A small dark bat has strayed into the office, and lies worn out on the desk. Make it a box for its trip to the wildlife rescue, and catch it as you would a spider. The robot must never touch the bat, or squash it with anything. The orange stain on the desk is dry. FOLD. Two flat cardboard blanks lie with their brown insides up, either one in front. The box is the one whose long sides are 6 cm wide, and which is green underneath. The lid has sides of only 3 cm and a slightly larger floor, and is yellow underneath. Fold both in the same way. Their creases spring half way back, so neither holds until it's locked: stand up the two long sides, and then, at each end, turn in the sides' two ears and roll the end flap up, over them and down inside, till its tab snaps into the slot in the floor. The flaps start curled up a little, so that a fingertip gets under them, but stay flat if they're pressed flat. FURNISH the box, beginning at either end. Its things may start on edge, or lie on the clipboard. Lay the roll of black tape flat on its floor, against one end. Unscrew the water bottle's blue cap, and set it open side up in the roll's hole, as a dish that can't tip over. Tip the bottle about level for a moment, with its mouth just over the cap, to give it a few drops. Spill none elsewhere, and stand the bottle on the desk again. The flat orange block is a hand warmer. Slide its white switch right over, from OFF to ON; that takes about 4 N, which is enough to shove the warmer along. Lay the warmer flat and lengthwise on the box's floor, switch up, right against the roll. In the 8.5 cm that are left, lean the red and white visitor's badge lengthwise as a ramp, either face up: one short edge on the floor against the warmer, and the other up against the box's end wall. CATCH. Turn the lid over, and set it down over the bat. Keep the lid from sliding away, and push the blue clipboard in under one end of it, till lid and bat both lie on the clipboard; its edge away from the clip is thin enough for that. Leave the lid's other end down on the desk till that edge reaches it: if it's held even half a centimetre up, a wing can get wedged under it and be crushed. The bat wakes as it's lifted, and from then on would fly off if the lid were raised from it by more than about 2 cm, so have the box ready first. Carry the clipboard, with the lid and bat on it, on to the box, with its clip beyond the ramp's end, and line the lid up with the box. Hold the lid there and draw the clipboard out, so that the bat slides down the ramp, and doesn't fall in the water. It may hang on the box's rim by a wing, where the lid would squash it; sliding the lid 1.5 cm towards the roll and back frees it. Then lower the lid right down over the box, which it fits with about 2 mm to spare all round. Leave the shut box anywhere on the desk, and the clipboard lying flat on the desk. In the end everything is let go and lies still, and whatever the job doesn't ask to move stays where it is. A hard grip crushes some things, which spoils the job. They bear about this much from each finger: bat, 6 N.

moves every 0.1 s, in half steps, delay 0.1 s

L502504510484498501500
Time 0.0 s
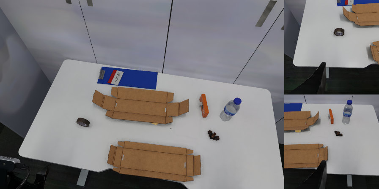C559 R572649258509564577599501487100 L420652285509571570599503484100

L504506520470496502500
L506506529460492502500
L507502535457490500500
L507502546459486498500
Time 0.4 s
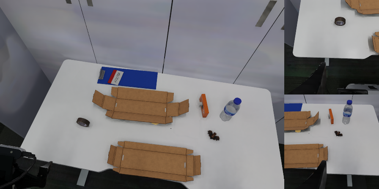C559 R572649258509564577599501487100 L421655288506583555599503485100

L510504553460484495500
L512508565462480495500
L516510572462478495500
L515516579466472494500
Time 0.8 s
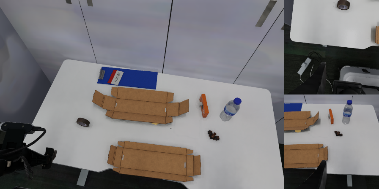C559 R572649258509563577599501487100 L421656296503595532600499494100

L516522583471468495500
L514532583477464494500
L513540581479460496500
L513546577483458495460
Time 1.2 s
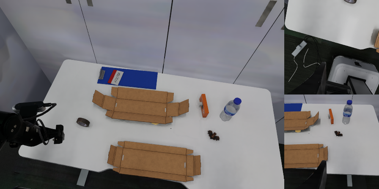C559 R572649258509563577599501487100 L423661308501599514599498512100

L511550571485456495460
L509556568487454496466
L508556564489452496485
L508560562491452498495
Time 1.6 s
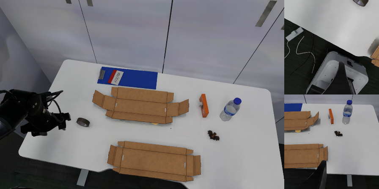C559 R572649258509563577599501487100 L425671319500600502594500534053

L508562562493450497500
L508562562495450497500
L506562562497450496500
L508564562498450498500
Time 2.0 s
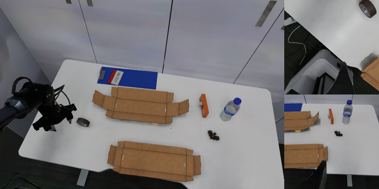C559 R572649258509563577599501487100 L426681328500600497582502557051

L508564564500448498500
L508566564502448498500
L508566562504448497500
L504544544504464497500
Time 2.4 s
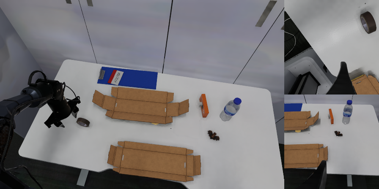C559 R572649258509563577599501487100 L426692337501600496564503577051

L504538540504468497500
L504538540504468497500
L504540540504468497500
L503528528504476497500
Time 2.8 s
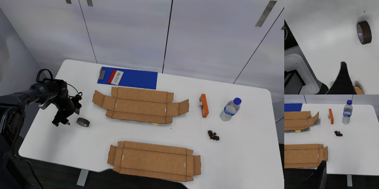C559 R572649258509563577599501487100 L427699342502600497549502587051

L503522524504480499500
L503522524504482499500
L503522524502482500500
L502520520502484498500
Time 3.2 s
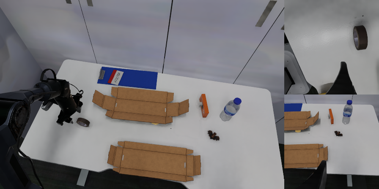C559 R572649258509563577599501487100 L427703346502600498540501592051

L501518518502486498500
L501516518504486499500
L501516518504486499500
L501516518502486500500
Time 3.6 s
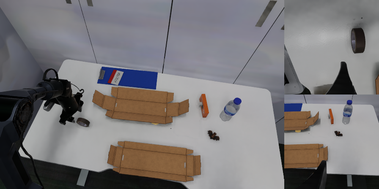C559 R572649258509563577599501487100 L428706348502600499534500594051

L501512514502492498500
L501506508
L499504506
L499504504
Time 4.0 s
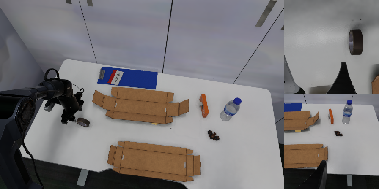C559 R572649258509563577599501487100 L428707349503600500531499595051

L499504504
L501504504
L501502504
hold
hold
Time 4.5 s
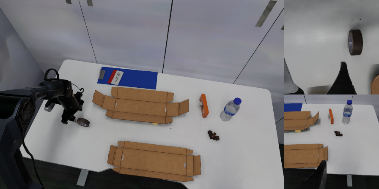C559 R572649258509563577599501487100 L428708349503600500530499595051

hold
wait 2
L499526506500494500500
L499550515500490500500
L499566518500488500500
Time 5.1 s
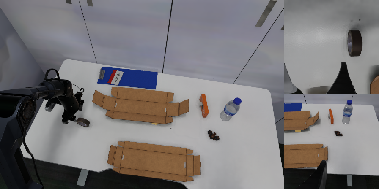C559 R572649258509563577599501487100 L428710350503600500529499596051

L499570518500488500500
L500572512500492502500
L500572508
L499548504502498502495
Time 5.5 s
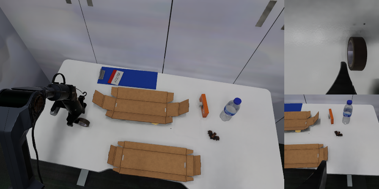C559 R572649258509563577599501487100 L428722352503600500523500597051

L499522504502500500495
L499504504502500500490
L498500500500500500490
L500498500500500502490
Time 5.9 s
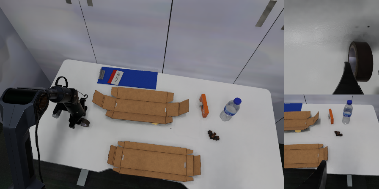C559 R572649258509563577599501487100 L428727353503600500522499597040

L500498500500500502490
L500500500500500500490
L500500500500500500490
L500498500500502500490
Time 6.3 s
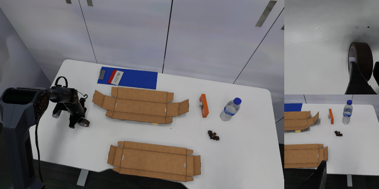C559 R572649258509563577599501487100 L427727353503600500522499598024

L502500500500502500490
L500500500500502500491
L500500500500500500491
L500500500500500500495
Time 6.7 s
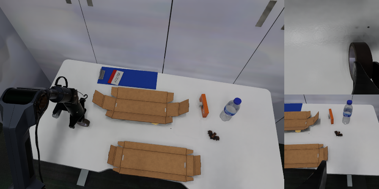C559 R572649258509563577599501487100 L427727353503600500522499598018

L500500500500500500495
L500480500500500500495
L500460498500500500505
L496462501509512504500
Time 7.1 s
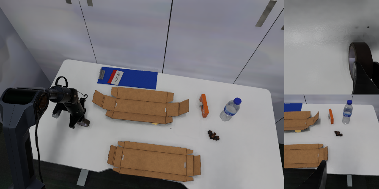C559 R572649258509563577599501487100 L427726353503600501522499598018

L493474497516524509500
L491492494521534512500
L493498495525538512500
L496496499526540507500
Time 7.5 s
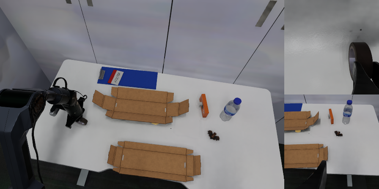C559 R572649258509563577599501487100 L426723353499600508534493594018

L496494501527538505500
L496494501526538499500
L494496501528538495500
L492496500527536491500
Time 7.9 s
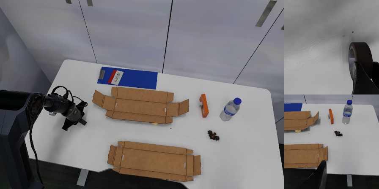C559 R572649258509563577599501487100 L425723352501598522554481582018

L490496500528536487500
L492494500527534481500
L496494499525530473500
L499496496524526467500
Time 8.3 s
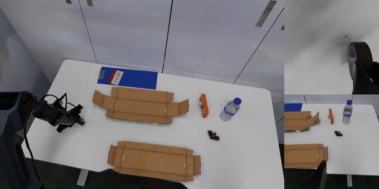C559 R572649258509563577599501487100 L423723353514593535567465566018

L500500492522522463500
L500504488517520462500
L502502487517518460500
L504502487516518458500
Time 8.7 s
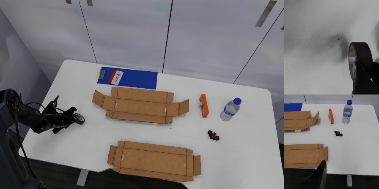C559 R572649258509563577599501487100 L421724353536583543565445552018

L503498493518516458500
L502494498518516458500
L500494500518516458500
L502502500513512471500
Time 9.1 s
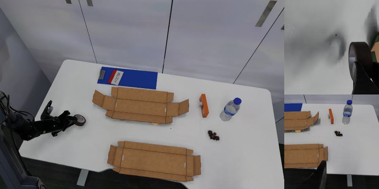C559 R572649258509563577599501487100 L420725352557568546554427541018

L506512499507506484500
L506518499503502493500
L504522501
L503514504
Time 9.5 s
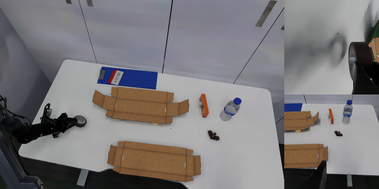C559 R572649258509563577599501487100 L421727351564561546548421537018

L503504506
L503496506504500499508
L503496506
L503496506
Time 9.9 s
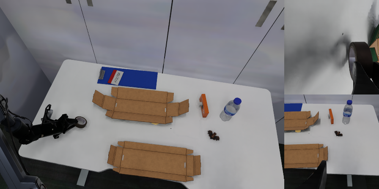C559 R572649258509563577599501487100 L421729351565561546549421537018

L503496504
L503496504
L502498502502500498514
L502500500500500498513
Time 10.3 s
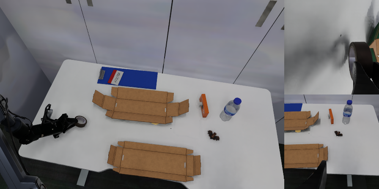C559 R572649258509563577599501487100 L421729351565560547548420536021

L502500500500500500507
hold
hold
hold
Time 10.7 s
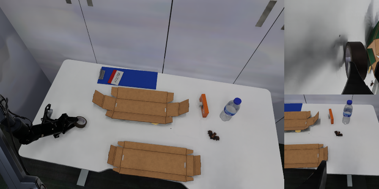C559 R572649258509563577599501487100 L421728352565560547548420536031

L500500498500500500515
L500502498500500500515
L500502498500500500507
hold
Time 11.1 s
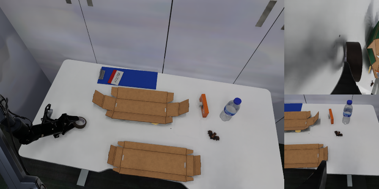C559 R572649258509563577599501487100 L421728352565560547548420536045

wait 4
L493492493
L485484487
L479478484
L476470482
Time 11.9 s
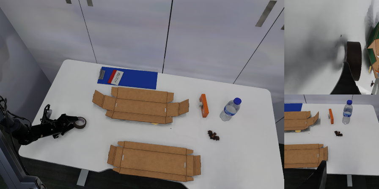C559 R572649258509563577599501487100 L419728351565560547548420536045

L485440487
L494414491
L499430494
L499462496
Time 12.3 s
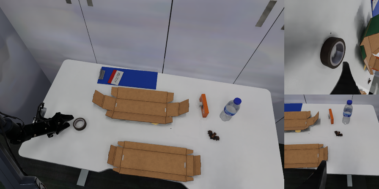C559 R572649258509563577599501487100 L417719349565560548548420535045

L499486494
L499492496
L499492496
L497492496
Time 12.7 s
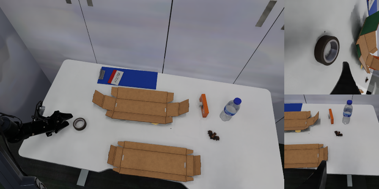C559 R572649258509563577599501487100 L417717349565559547548420535045

L498494498
hold
hold
hold
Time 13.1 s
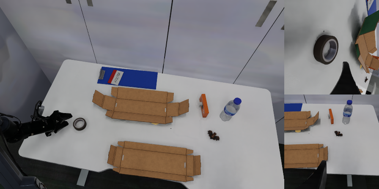C559 R572649258509563577599501487100 L417716349565560547548420536045

hold
R500506512484494501500 L519500482494508513500
R498512523469490500500 L536498465491514526500
R498516533459486500500 L548500454491522536500
R500512541458484496500 L552502451491526540500
